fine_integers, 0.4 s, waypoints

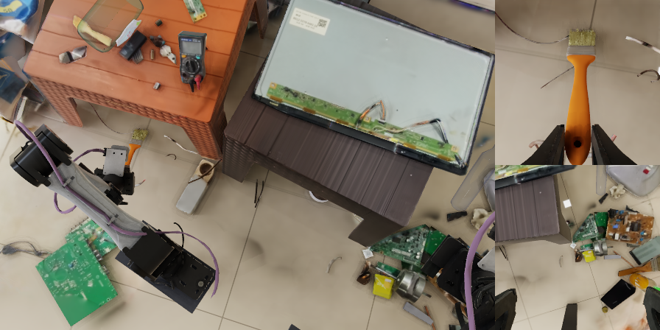R 271 -244 276, 45 0 -89, -1 -100 -1, 90. L 121 494 -234, 55 32 -77, 46 -89 -4, 18. Camera 53 29 1021, 21 14 -97, 56 -83 0
27112,-24411,27584,-30514,197,-7214,8960,12138,49379,-23417,-27142,-6454,-9558,1830

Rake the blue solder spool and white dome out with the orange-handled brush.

27105,-24409,27589,-30515,192,-7215,8960,10223,47637,-22926,-27668,-6703,-9375,432
